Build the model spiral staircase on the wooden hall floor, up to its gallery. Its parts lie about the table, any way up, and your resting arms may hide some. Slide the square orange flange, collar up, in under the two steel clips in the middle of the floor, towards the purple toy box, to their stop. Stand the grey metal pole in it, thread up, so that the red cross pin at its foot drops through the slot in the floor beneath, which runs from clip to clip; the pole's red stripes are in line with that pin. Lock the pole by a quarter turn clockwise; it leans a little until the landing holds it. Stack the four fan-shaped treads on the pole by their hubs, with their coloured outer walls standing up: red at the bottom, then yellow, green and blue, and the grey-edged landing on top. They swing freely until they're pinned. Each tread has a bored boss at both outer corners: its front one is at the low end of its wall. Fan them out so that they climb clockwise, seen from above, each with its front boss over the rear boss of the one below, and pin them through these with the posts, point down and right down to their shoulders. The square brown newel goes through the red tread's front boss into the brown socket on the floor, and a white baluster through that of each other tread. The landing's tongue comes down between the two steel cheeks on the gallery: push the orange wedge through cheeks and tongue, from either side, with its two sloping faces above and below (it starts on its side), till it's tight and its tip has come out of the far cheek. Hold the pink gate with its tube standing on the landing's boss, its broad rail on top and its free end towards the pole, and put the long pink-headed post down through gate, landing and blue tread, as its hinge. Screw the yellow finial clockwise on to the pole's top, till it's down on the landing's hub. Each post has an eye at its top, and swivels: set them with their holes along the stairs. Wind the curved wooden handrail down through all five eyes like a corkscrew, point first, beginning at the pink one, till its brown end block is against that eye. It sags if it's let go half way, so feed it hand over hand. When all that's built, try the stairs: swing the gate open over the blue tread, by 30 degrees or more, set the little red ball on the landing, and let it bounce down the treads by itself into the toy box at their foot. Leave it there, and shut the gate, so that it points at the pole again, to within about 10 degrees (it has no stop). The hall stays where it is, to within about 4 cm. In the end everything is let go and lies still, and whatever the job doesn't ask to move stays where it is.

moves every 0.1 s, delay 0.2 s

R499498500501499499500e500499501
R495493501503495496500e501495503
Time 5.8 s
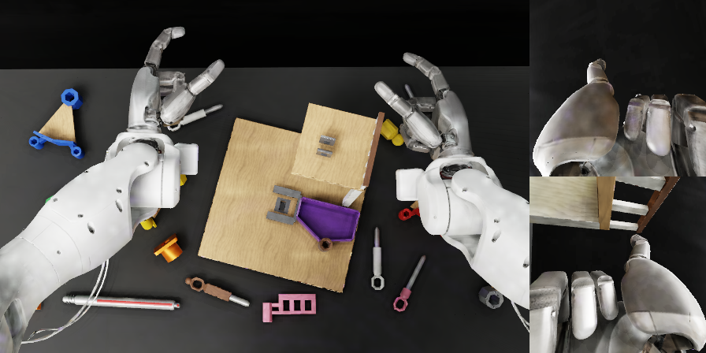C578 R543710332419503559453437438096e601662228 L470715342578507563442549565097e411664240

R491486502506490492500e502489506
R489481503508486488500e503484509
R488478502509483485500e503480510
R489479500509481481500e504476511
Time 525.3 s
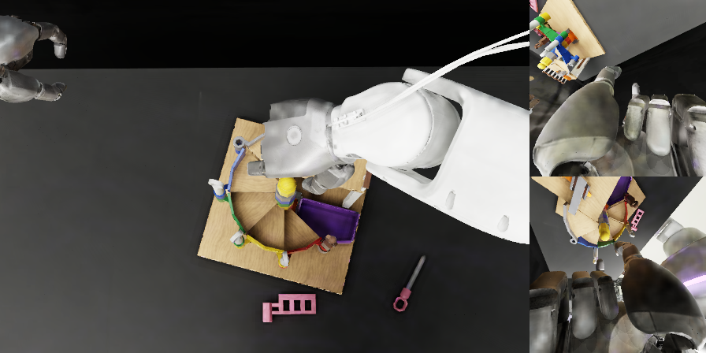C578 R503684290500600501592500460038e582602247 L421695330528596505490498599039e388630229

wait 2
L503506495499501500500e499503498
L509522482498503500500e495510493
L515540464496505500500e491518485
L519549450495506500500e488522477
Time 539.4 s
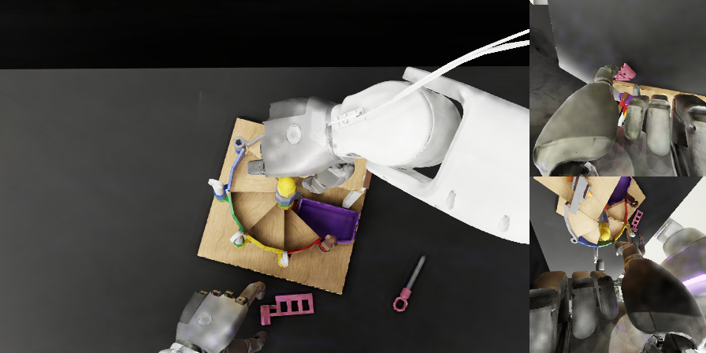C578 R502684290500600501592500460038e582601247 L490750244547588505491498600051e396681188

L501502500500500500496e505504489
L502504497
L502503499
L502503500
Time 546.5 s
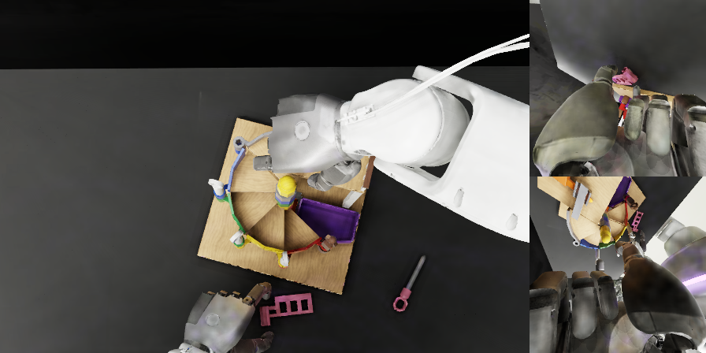C578 R506684292499600500589501455038e585602246 L492753244547588506491498600053e401685182

R512502507499507501500
R512502507499507501500
R509501505500505501500
R509501505500504501500
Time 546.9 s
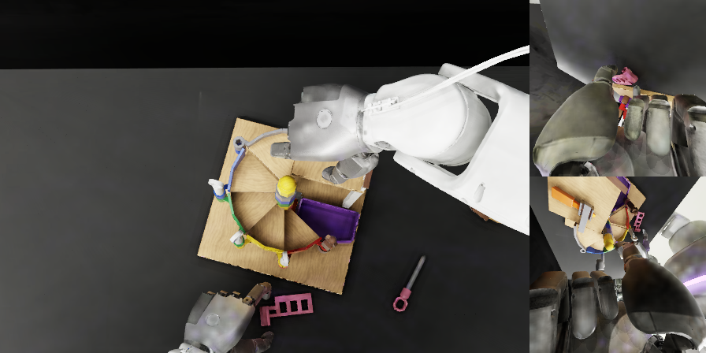C578 R511685295497600499584502446038e588603245 L492753244547588506491498600053e401685182

R511502507499505501500
R512502507499507502500
R512502507499507502500
R512502507499506501500
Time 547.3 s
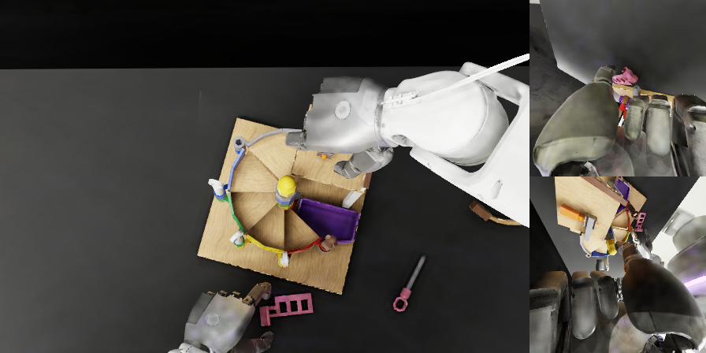C578 R515686298495600499580503440038e590604244 L492753244547588506491498600053e401685182

R509501505500504500500
R509501505500505501500
R511502507499506501500
R512502507499506501500
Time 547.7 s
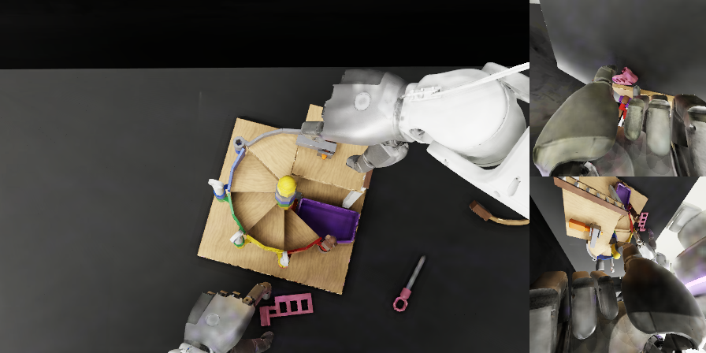C578 R519686300494600499575504434038e593605242 L492753244547588506491498600053e401685182

R512502507499506501500
R512502507499507501500
R509501505499505501500
R509501505499504501500
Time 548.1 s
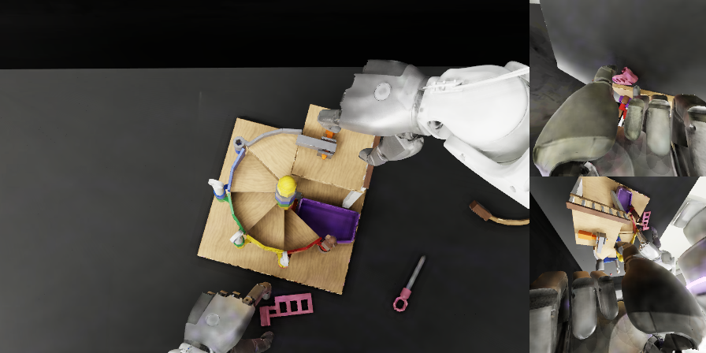C578 R524687303492600498569504427038e595606241 L492753244547588506491498600053e401685182

R511502506499506501500
R512502507500507502500
R512502507500506502500
R513502507499506501500
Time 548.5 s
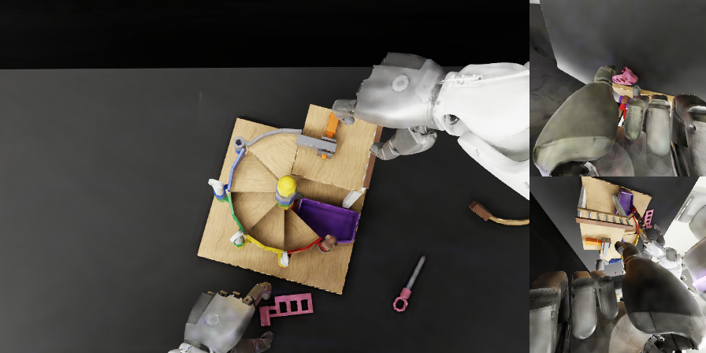C578 R529688306489599498562505422038e598607240 L492753244547588506491498600053e401685182

R512502507499506501500
R507501504499504501500
R507501504499504501500
R510502506500505501500
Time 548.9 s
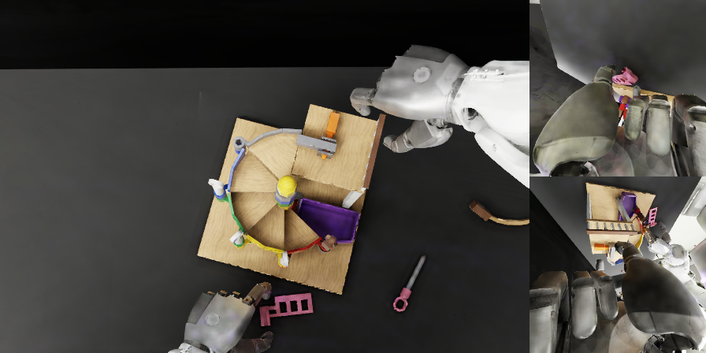C578 R533688308488599497557505418038e600608239 L492753244547588506491498600053e401685182

R512502507500506501500
R512502507499506501500
R512502507499506501500
R509501505499505501500
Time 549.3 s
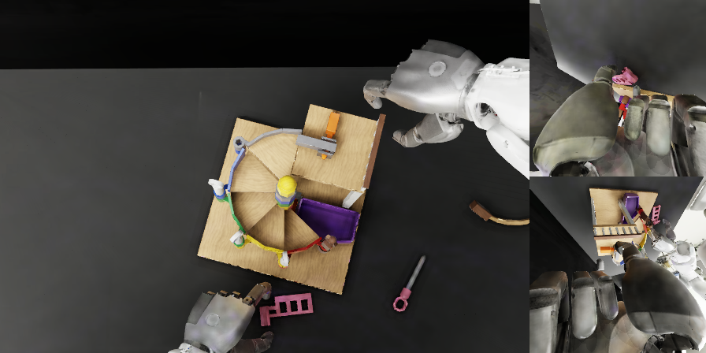C578 R537689311486599498550505413038e601609238 L492753244547588506491498600053e401685182

R510501505499505501500
R512502506499506501500
R512502506499506501500
R512502507499506501500
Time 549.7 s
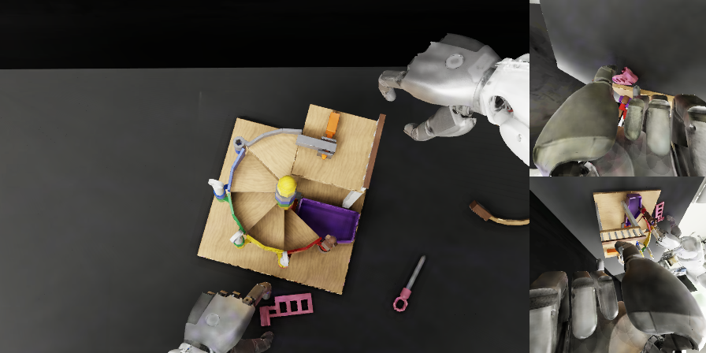C578 R542690314484599498542504409038e602610237 L492753244547588506491498600053e401685182

R512502507499507501500
R512502507499507501500
R507501504500503501500
R507502503500503501500
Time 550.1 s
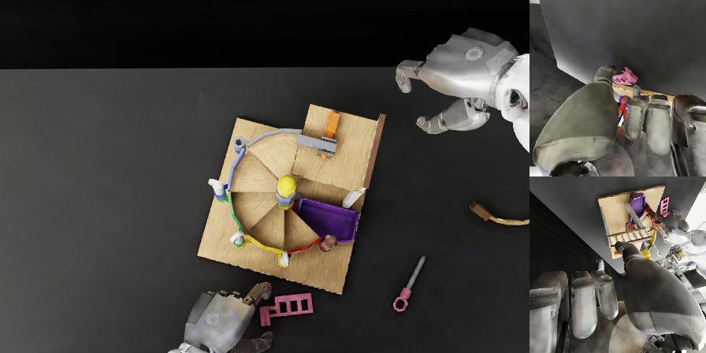C578 R547691317483598498533504406038e603611236 L492753244547588506491498600053e401685182

R510502506499505501500
R512502507499507501500
R512502507499507501500
R512501507499506501500
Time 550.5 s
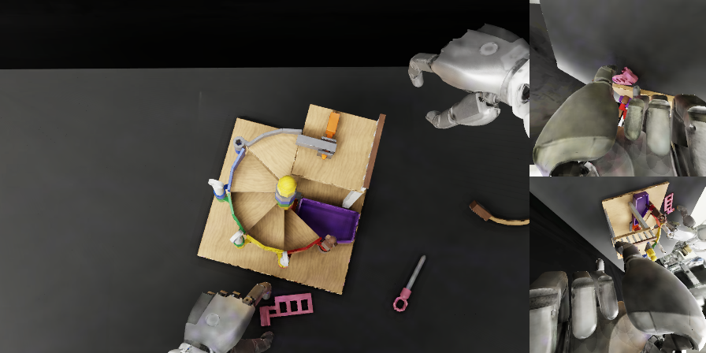C578 R551691319481598498527504404038e604612236 L492753244547588506491498600053e401685182

R508501505500504501500
R509502505500505501500
R511502506499506501500
R512501507499506501500
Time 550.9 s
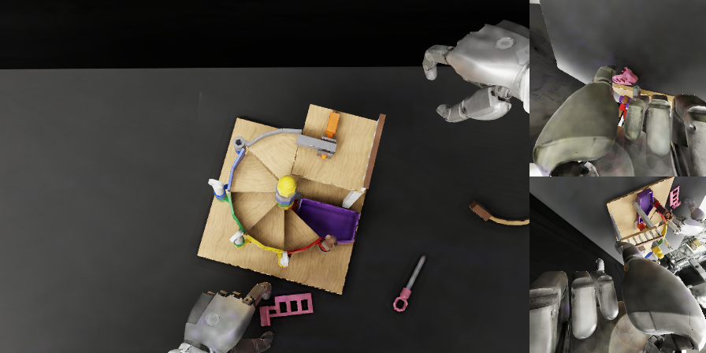C578 R555692322480598499519503402039e605613236 L492753244547588506491498600053e401685182

R512501507499506502500
R511502506499506502500
R508502505500505501500
R508501505500504500500
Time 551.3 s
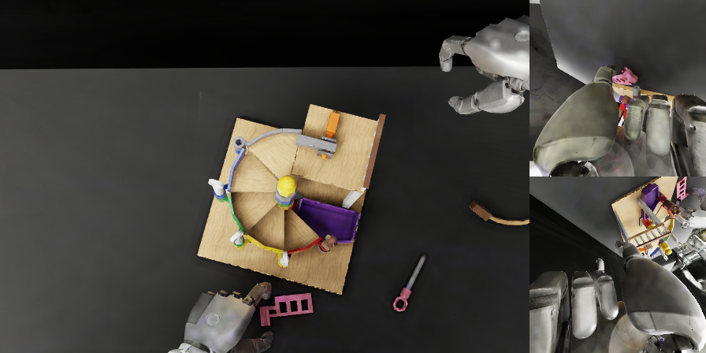C578 R561693325477597500509502400039e605615235 L492753244547588506491498600053e401685182

R508501505499504501500
R507501504499504501500
R506501503500503500500
R506501504500503501500
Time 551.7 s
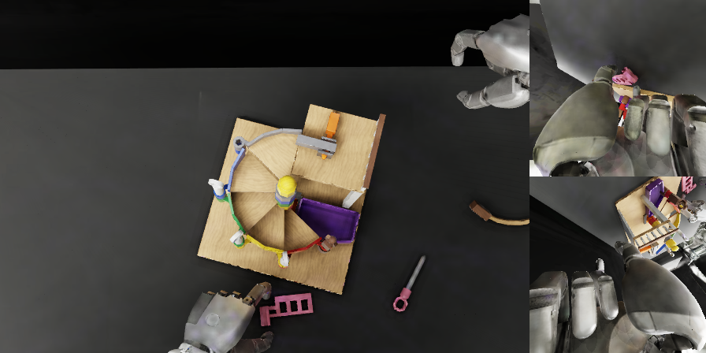C578 R564693327476597501504501400039e605616236 L492753244547588506491498600053e401685182

R506501504499503501500
R505501502499503500500
R504500502
R504500502500502501500
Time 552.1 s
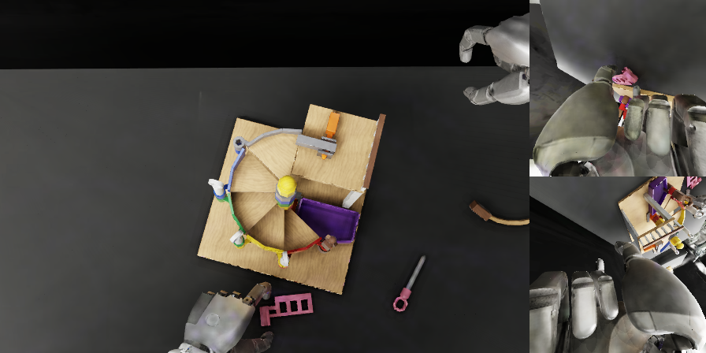C578 R566694328476597501499501400039e605616236 L492753244547588506491498600053e401685182

R503501502
R503501502500502500500
R502500502
R502500502500502501500
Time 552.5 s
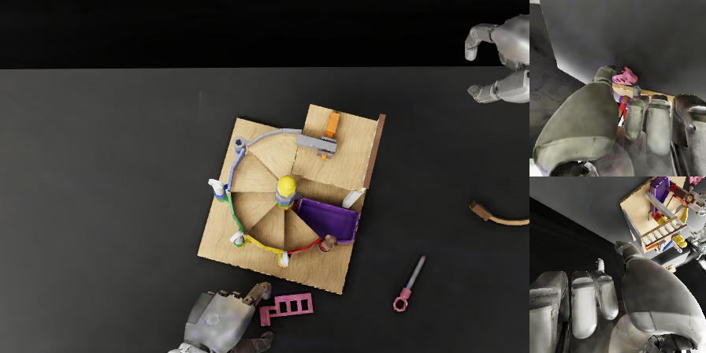C578 R568694329476597502497501400039e605617236 L492753244547588506491498600053e401685182

R502500502
R504500502500502500500
R503500501
R503500502499502501500
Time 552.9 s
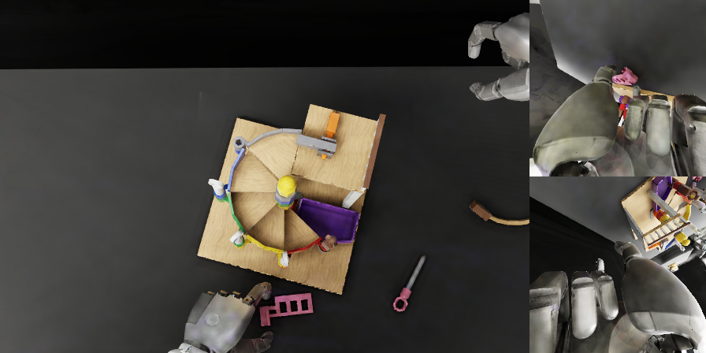C578 R569694330475597502494501400039e605617236 L492753244547588506491498600053e401685182

R503501502
R502501501
R503500501500502500500
R502500501
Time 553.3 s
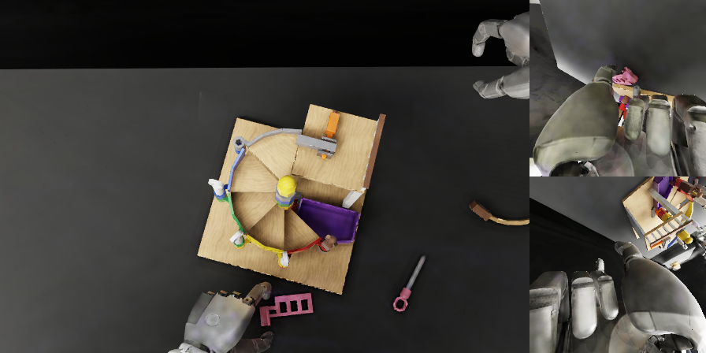C578 R570694330474597502493500400039e605617236 L492753244547588506491498600053e401685182

hold
hold
hold
hold
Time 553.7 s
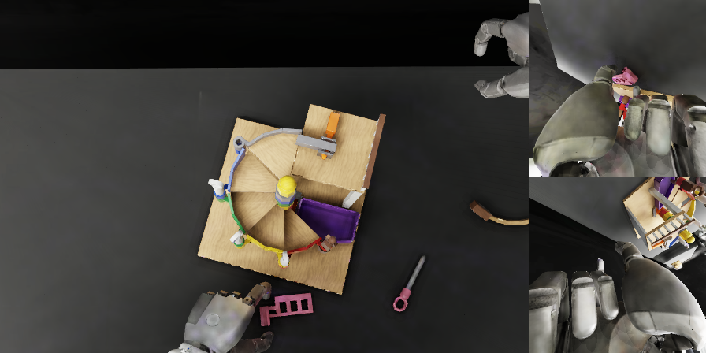C578 R571694331474597502491500400039e605617236 L492753244547588506491498600053e402685180

Le506503487
Le513506474
L501501498e517507471
L501500498e519506471
L501500498e503501496
L502500498e503501497
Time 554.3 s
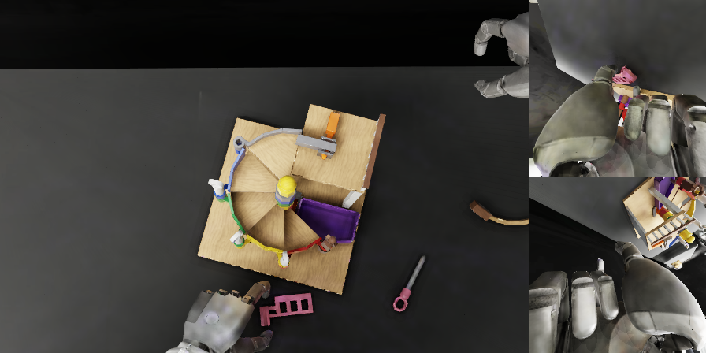C578 R571694331474597502491500400039e605617236 L492753245547588506491498600053e405687173

L499500502e497499504
L501501498e503501496
L498500502e498499503
L502500498e503501497
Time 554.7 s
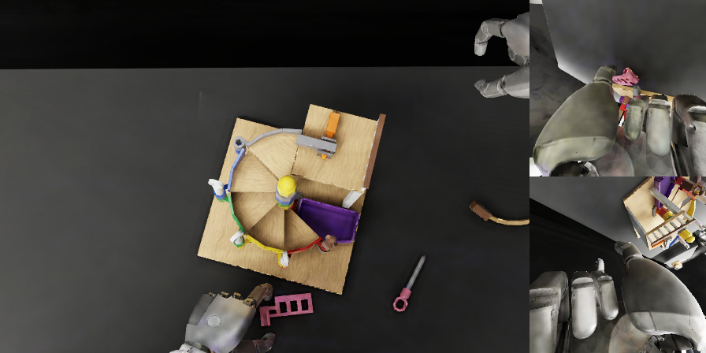C578 R571694331474597502491500400039e605617236 L492753245547588506491498600053e406687171

L499500502e497499504
L501500498e503501496
L498500502e497499503
L502500498e503501497
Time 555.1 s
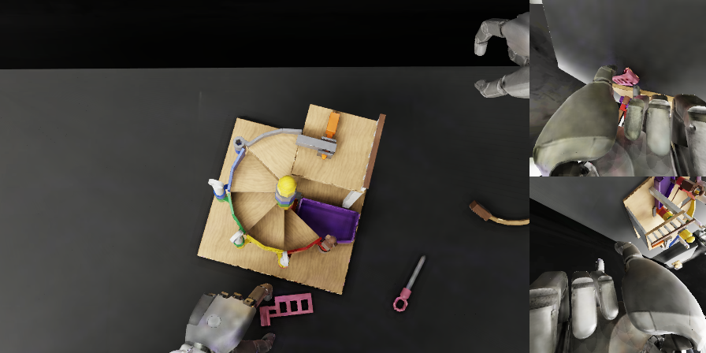C578 R571694331474597502491500400039e605617236 L492753245547588506491498600053e406687171

L499500502e497499504
L501500498e503501497
L498500502e497499503
L502500498e503501496
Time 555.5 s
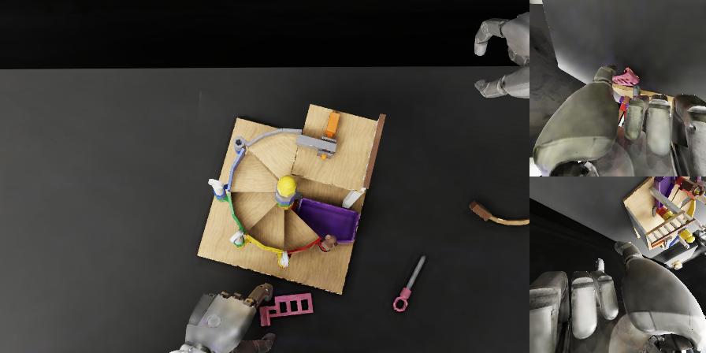C578 R571694331474597502491500400039e605617236 L492753245547588506491498600053e406687171

L499500502e498499504
L501501499e503501497
L498500502e497499504
L502500498e503501496
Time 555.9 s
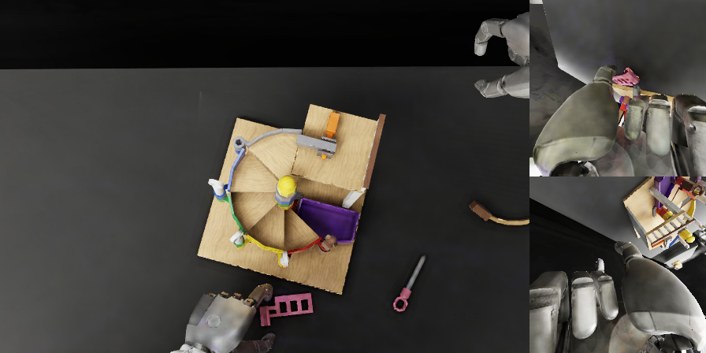C578 R571694331474597502491500400039e605617236 L492753245547588506491498600053e406687171

L499499502e498499503
L501500498e503501496
L498500502e497499504
L502500498e503501497
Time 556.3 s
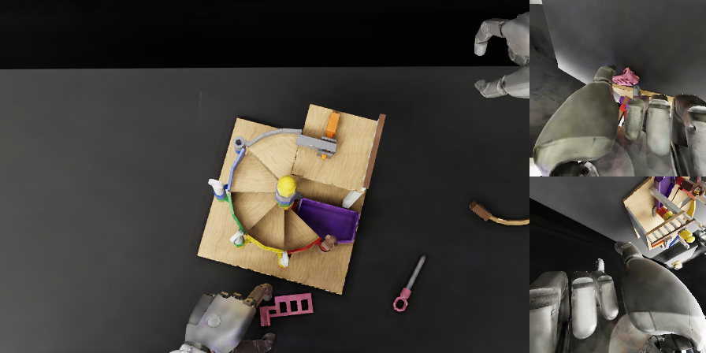C578 R571694331474597502491500400039e605617236 L492753244547588506491498600053e407687171

L499500502e498499504
L501501498e503501497
L498500502e497499504
L502500498e503501496
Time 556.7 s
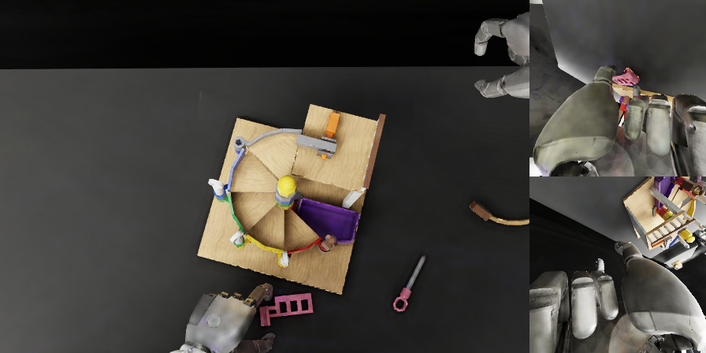C578 R571694331474597502491500400039e605617236 L492753245547588506491498600053e407687171

L499499502e498499503
L501500498e503501496
L498500502e497499504
L502501498e503501497
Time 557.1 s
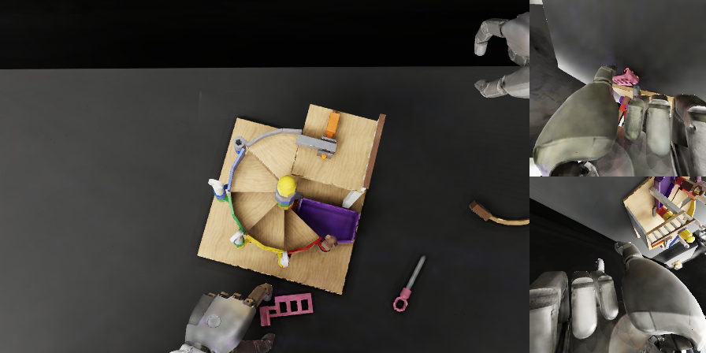C578 R571694331474597502491500400039e605617236 L492753245547588506491498600053e407687171

L499500502e498499504
Le503501496
L498500502e497499504
Le502501497
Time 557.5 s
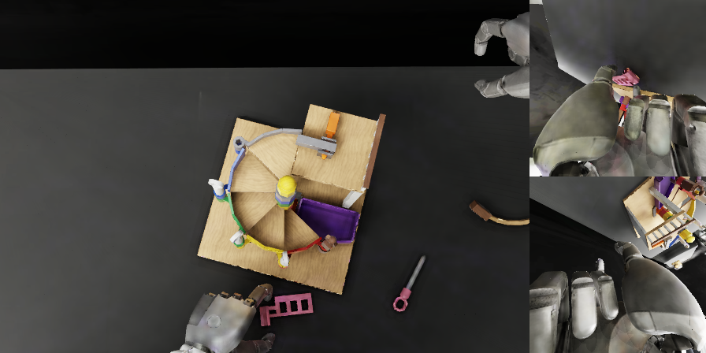C578 R571694331474597502491500400039e605617236 L492753244547588506491498600053e406687171

L498499503e497499504
L501500498e503501496
L499500502e498499503
L502500498e503501496
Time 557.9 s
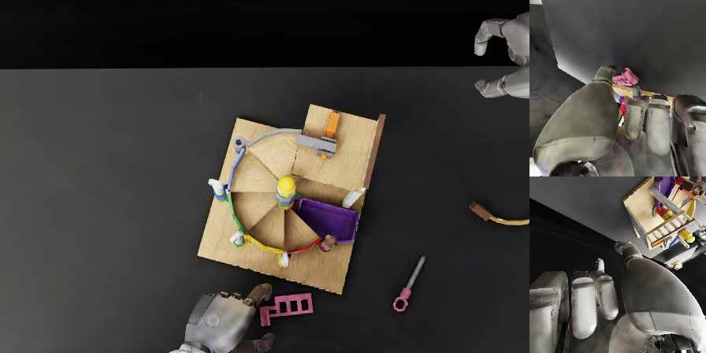C578 R571694331474597502491500400039e605617236 L492753245547588506491498600053e406687171

L498500502e497499504
L502501498e503501497
L499500502e498499504
L501500498e503501496
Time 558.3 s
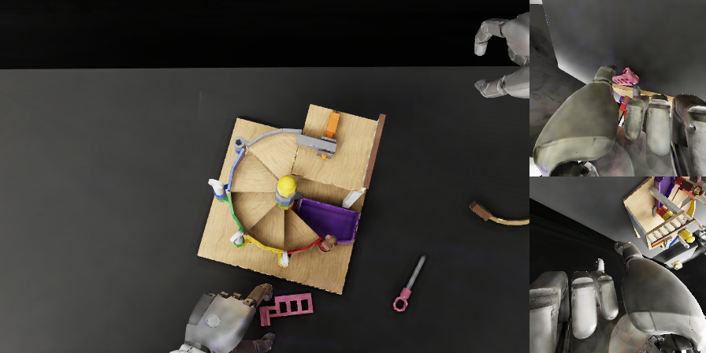C578 R571694331474597502491500400039e605617236 L492753245547588506491498600053e406687171

L498499502e497499503
L502500498e503501497
L499500502e497499504
L501501498e503501496
